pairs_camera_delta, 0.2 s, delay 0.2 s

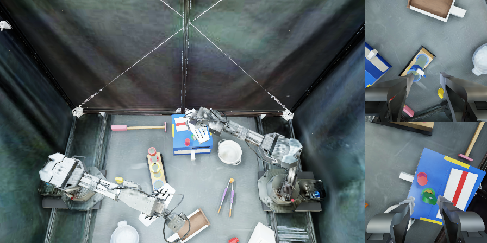R 47 58 1114, -8 38 92, -40 -86 32, 37. L -88 306 928, 6 28 96, -63 76 -19, 42. Camera 1228, 2 -44 -90

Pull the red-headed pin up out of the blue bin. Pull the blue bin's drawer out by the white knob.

R: position x=-20 y=+16 z=+8 rotation rx=+7.4 ry=+6.1 rz=-22.3 grip=-1 | L: position x=+97 y=-41 z=+63 rotation rx=+10.9 ry=-1.6 rz=+21.5 grip=-1
